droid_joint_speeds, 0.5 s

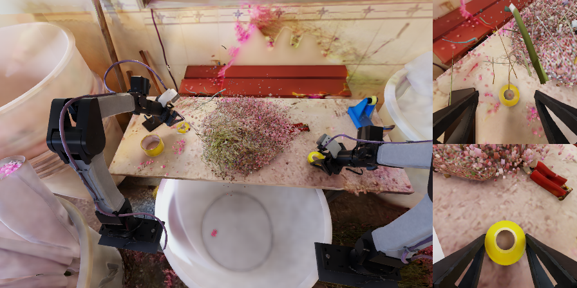R joints -6 102 43 -8 -36 -57, 342 -294 33, 37 56 -74, 85 -53 3, 59. L joints 4 112 74 -19 33 39, 472 300 107, 49 -51 -70, -72 -70 1, 89. Camera -82 -2 725, 54 14 -83, 14 -99 -7

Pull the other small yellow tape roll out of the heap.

[0.00, 0.00, 0.00, -0.01, 0.01, 0.00, 0.48, 0.00, 0.00, 0.00, 0.00, 0.00, 0.00, 0.00]
